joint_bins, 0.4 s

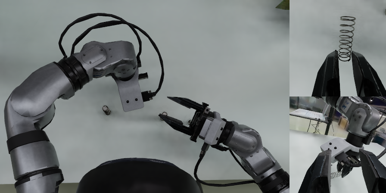R joints 0 -49 24 -21 29 -30 31, 207 -42 192, 37 92 12, 87 -39 31, 35. L joints -93 38 -92 22 5 -27 -68, 297 49 68, -2 -3 -100, -24 97 -3, 17. Camera 99 7 718, 24 0 -97, 0 -100 0

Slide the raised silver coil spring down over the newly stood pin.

124 132 131 131 125 130 127 115 138 168 142 85 112 162 147 0
